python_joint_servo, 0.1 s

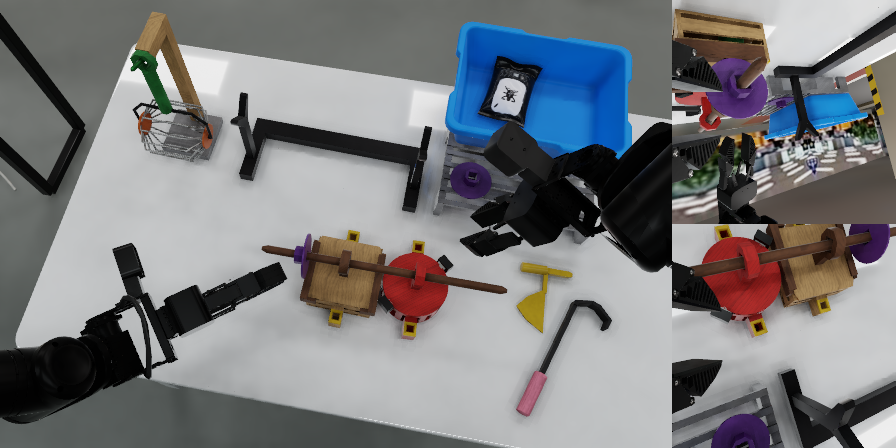R joints -66 -45 79 -94 -40 52 42, 486 -126 139, 5 44 -90, 95 -31 -10, 44. L joints -32 68 -95 -102 126 -15 -42, 369 159 130, 63 -77 -10, -12 -23 97, 37. Camera 142 22 896, 39 7 -92, 18 -98 0
right.servo_j([-1.160, -0.780, 1.385, -1.634, -0.695, 0.910, 0.737])
right.gripper.move(0.044)
left.servo_j([-0.556, 1.182, -1.656, -1.780, 2.196, -0.258, -0.733])
left.gripper.move(0.037)

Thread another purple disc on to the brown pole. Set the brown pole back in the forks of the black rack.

right.servo_j([-1.109, -0.743, 1.297, -1.567, -0.768, 0.966, 0.588])
left.servo_j([-0.640, 1.238, -1.655, -1.849, 2.061, -0.203, -0.613])
left.gripper.move(0.036)
